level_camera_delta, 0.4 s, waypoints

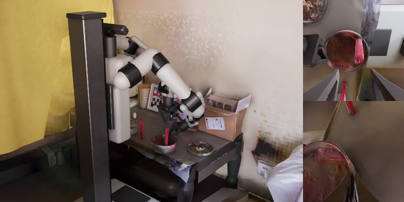R 104 845 1752, -74 65 19, 49 31 82, 6. L 88 706 1643, 1 100 0, -64 0 -77, 44. Camera 905, 0 34 94, 100 0 0

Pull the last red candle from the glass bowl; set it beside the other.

R500500500499500498494 L508498492502500501501
